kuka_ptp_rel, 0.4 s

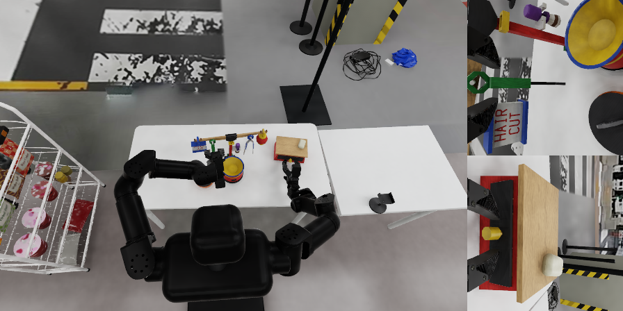R joints -49 -55 111 -70 -94 -40 -24, 593 -442 57, 93 -17 -34, -17 -98 1, 41. L joints -99 22 -116 -109 -43 19 -74, 564 23 274, 73 9 -68, -10 99 3, 38. Camera -103 -36 1395, 49 -3 -87, -5 -100 1

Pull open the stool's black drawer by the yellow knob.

R: PTP_REL {A1 -0.05, A2 -0.15, A3 -0.01, A4 -0.24, A5 0.10, A6 0.04, A7 -0.09}
R: GRIP(43.5)
L: PTP_REL {A1 -0.03, A2 0.01, A3 0.05, A4 -0.02, A5 0.01, A6 -0.03, A7 -0.03}
L: GRIP(40.1)
